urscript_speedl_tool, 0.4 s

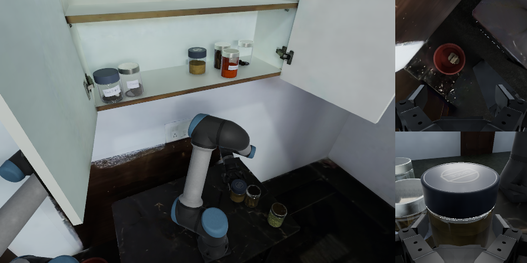R 229 1003 766, 18 34 -92, -98 0 -19, 80. L -607 779 602, 0 100 -1, 92 0 -38, 85. Camera 1099, 0 61 79, 100 0 0

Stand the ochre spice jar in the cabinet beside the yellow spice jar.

speedl(in_tool([0.032, 0.004, -0.024, -0.18, -0.04, 0.07]), a=5) # right
rq_move(90) # right
speedl(in_tool([0.000, 0.000, 0.000, 0.00, 0.00, 0.00]), a=5) # left
rq_move(0) # left
